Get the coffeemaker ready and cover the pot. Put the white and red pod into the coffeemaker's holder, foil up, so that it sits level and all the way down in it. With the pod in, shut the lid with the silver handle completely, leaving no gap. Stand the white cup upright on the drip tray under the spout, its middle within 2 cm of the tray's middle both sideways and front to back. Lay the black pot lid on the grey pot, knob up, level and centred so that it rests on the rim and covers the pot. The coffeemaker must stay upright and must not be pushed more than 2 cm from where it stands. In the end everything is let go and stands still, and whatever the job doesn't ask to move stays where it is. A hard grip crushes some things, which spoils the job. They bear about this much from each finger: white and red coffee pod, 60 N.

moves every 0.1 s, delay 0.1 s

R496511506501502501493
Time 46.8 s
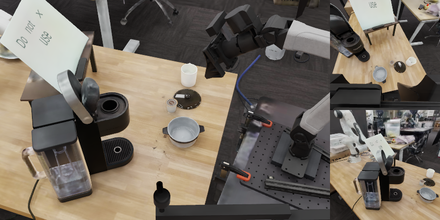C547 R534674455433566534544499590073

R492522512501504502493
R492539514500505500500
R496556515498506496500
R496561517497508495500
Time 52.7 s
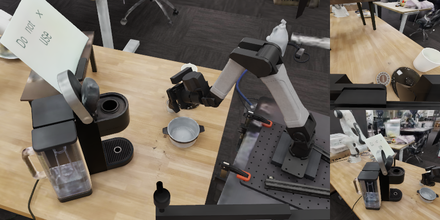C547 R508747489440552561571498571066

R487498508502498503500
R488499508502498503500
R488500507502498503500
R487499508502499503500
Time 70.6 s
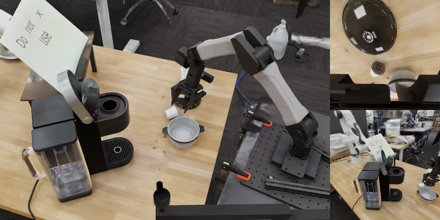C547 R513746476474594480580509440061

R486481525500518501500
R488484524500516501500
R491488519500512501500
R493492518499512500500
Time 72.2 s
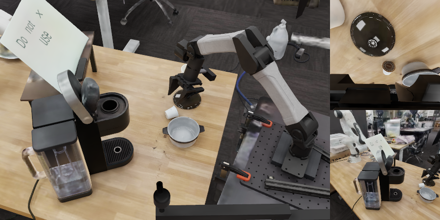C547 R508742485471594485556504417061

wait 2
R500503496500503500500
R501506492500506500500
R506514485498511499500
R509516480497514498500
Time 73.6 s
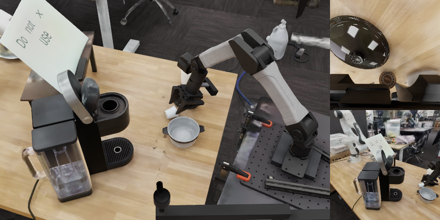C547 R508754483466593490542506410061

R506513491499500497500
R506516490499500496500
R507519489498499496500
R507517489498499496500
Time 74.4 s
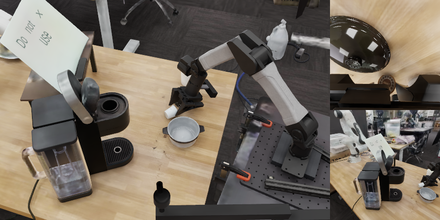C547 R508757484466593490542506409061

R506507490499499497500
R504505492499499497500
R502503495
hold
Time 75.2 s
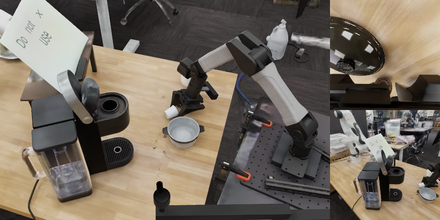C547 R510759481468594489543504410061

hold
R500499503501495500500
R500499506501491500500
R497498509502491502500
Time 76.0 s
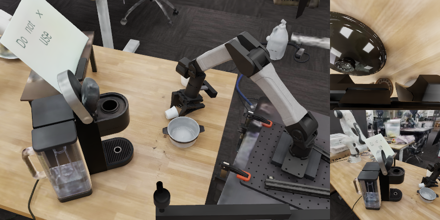C547 R510760481472595486549502413061

R497498507502499503500
R497498507
R497498506
R498498504
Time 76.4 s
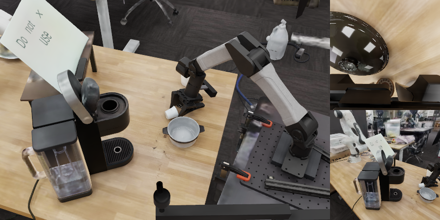C547 R510759482471595487550503414061

R498498502
hold
hold
hold
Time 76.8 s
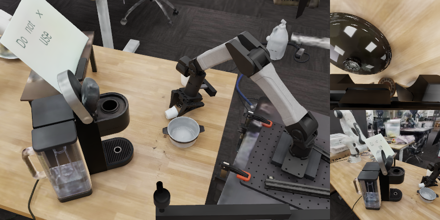C547 R509759482470594487550504414061

hold
R500500500500500500466
R500501500500500500466
R500501500500500500481
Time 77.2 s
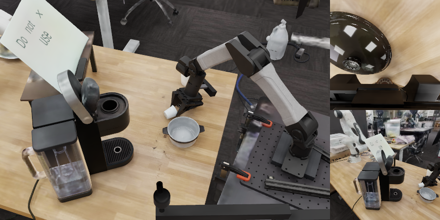C547 R509759482469594487550504414046

R500501499500500500489
R500500499500500499489
R501500499499500499489
hold
hold
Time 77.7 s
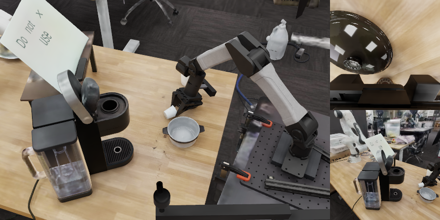C547 R509759483469594487550505414039

hold
hold
hold
hold
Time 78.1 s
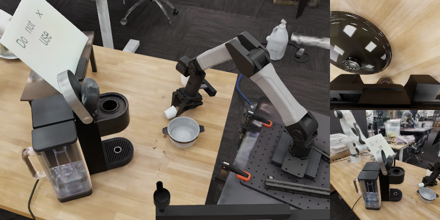C547 R509759482469594486550504414039

hold
R500491500
R500482500
R498466500502499501490
R494450501503499502490
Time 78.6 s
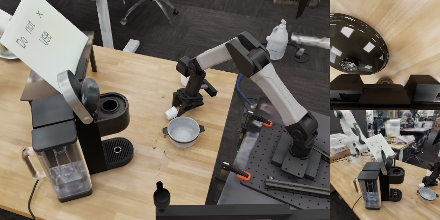C547 R510759481471594485550501414039

R489436500510494505490
R482425502517489509490
R481430498522484510490
R485443489523481507490
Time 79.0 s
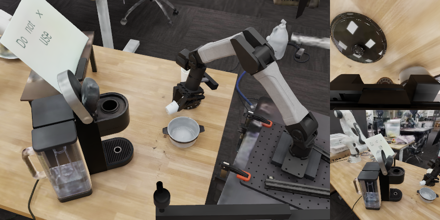C547 R510746481471595487554505416039

R491460483522480504490
R496471481521480502490
R497472482521481502490
R497468484522481503490
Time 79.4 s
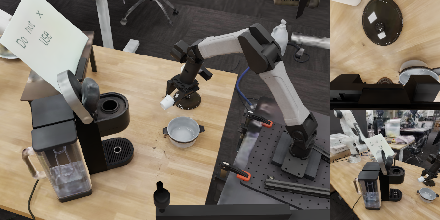C547 R504736477466594499569524431039

R495464484523481504490
R495462484523480504490
R496464484523480504490
R496466484523481503490
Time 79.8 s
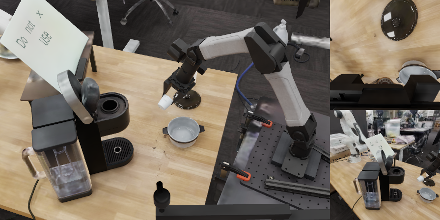C547 R501729472461592510579539452039

R497467484522481503490
R498467483522481503490
R498466484522481504490
R498466483523481504490
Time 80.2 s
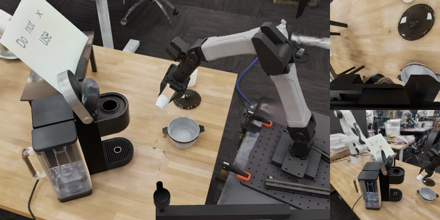C547 R498722468455588518584548474039

R498466483523481503490
R499467483522481503490
R498467483522481503490
R499467484522481504490
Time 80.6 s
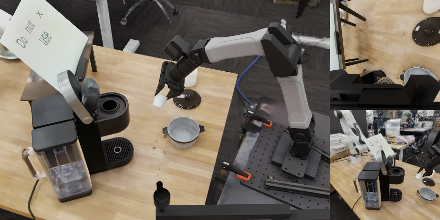C547 R494713463446580526584554505039

R499467483523481504490
R500467482522481504490
R500468482522482503490
R500468482522482503490
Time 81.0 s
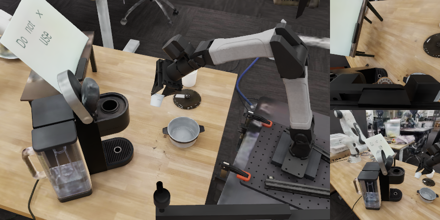C547 R490706458437572529577555532039

R500468483523482504490
R501468482523481504490
R502468483522481503490
R501468482522481503490
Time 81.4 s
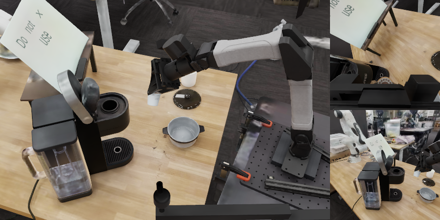C547 R487698453429563529567549556039

R500468482522482504490
R500467481522481505490
R501468481522481504490
R501468481522481504490
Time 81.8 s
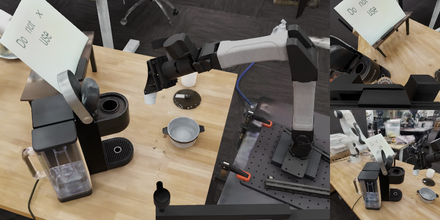C547 R484691448421555527552538577039

R500468480522481505490
R499467479522480505490
R498467478521480505490
R495467477521479505490
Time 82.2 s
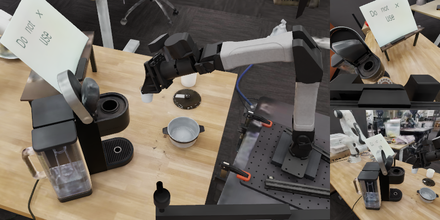C547 R481685444416548523538524589039

R483466476521479506490
R475463477520480508490
R476466482515485508490
R477485487510490504490
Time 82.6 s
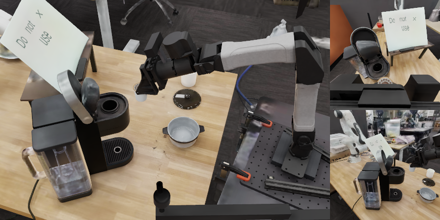C547 R475676437410541513517505598039

R479500491505495501490
R479503492503497500490
R482500492502497501490
R485494493502498502490
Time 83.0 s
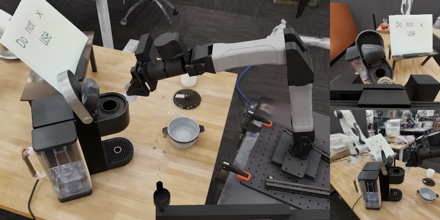C547 R468677435409540510511500599039

R488492494502499502490
R489493494
R490496493
R490498494
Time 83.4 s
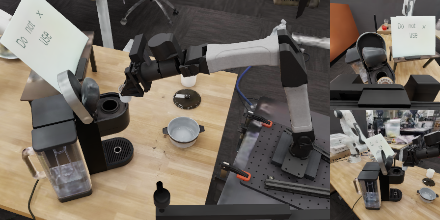C547 R464676434408539509510499599039

R491498494
R493497495
R496495496
R498494496
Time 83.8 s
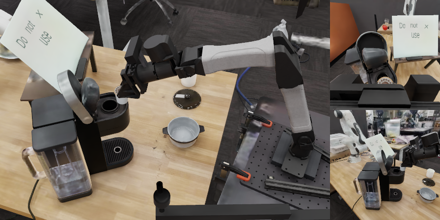C547 R462677434408539509509499600039

R499494497
R499495497
R499495497
R499495497
R500496498
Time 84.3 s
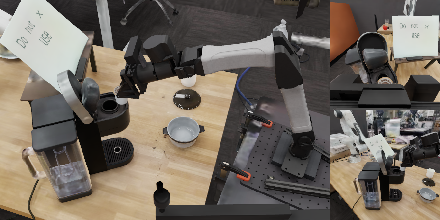C547 R462677433408539509509499600039

R500497499
R501498501
R501498500
hold
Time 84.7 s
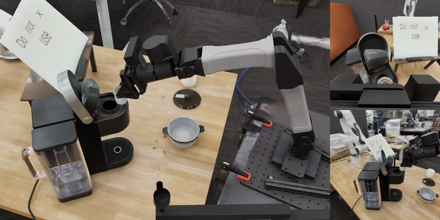C547 R461677433408539509510498600039

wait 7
R494499500500499501490
R488499499500499502490
R479500498
R474504498500499502490
R475512498
R482521499
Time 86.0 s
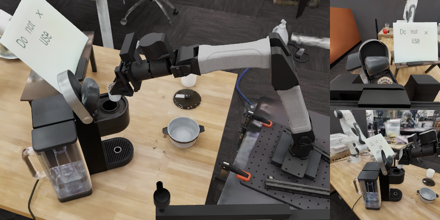C547 R457673433407534509509498600039

R488522500
R491520501499501497490
R493516500
R494516500
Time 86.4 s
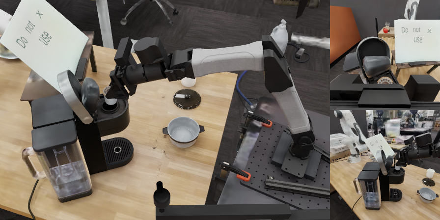C547 R454676432407535509509498600039

R495518500499500497490
R495520501499500496490
R494522501499500496490
R495519501499500497490
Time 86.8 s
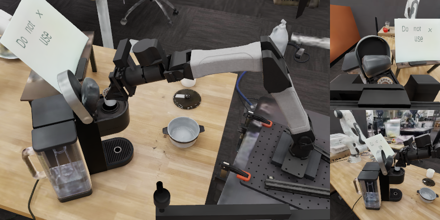C547 R453678432407536509509498600039

R496515501
R496512501
R496512501
R496512501
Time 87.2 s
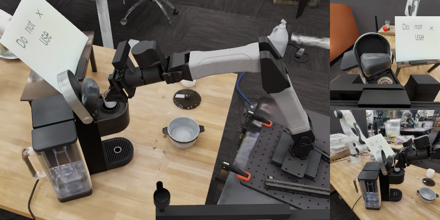C547 R453680432408537509509498600039

R497510501
R498506500
hold
R499497500
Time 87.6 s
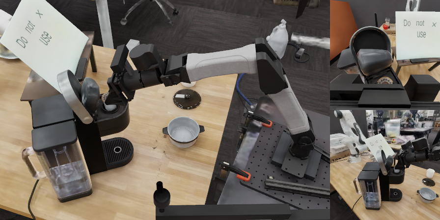C547 R452683432408539509509498600039

R499497500
hold
hold
R500505500499500499490
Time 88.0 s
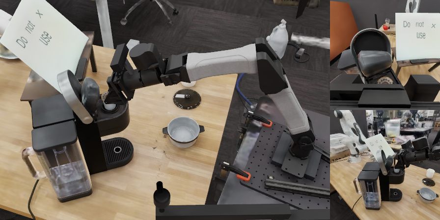C547 R452683432408538509509498600039

R499508500
R499508500
R500510500500500498490
R500511500500500497490
R500512500499500497490
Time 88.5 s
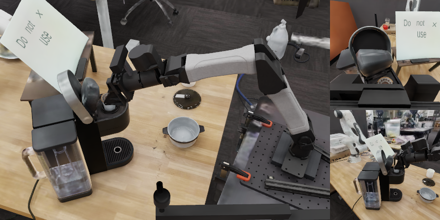C547 R451684432408539509509498600039

R500513500499500497490
R500513500499500497490
R500510500
R500509500
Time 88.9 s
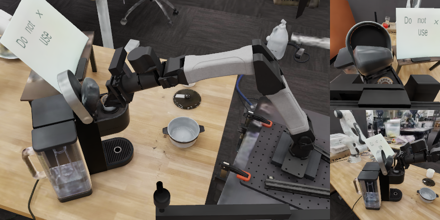C547 R451687432409540509509498600039

R501505499
R501502499
R501502499
R501502500
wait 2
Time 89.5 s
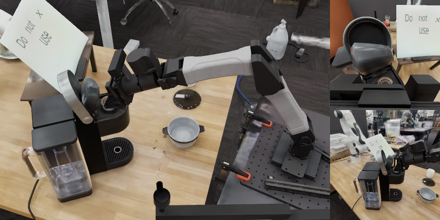C547 R451688432409541509509499600039

hold
hold
hold
R500500499500500500514
R500500499500500500512
